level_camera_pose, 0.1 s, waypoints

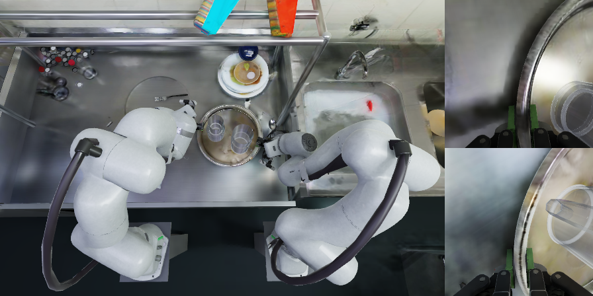R 171 1137 392, -40 88 26, -83 -47 29, 15. L -131 1124 484, 39 89 25, 91 -34 -22, 16. Camera 1140, -1 95 32, 100 1 0
R543784348460588526417453529015 L467781371539589525591466478016

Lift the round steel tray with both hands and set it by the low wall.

R544782347460588526417453530043 L466780371540588525591466478044
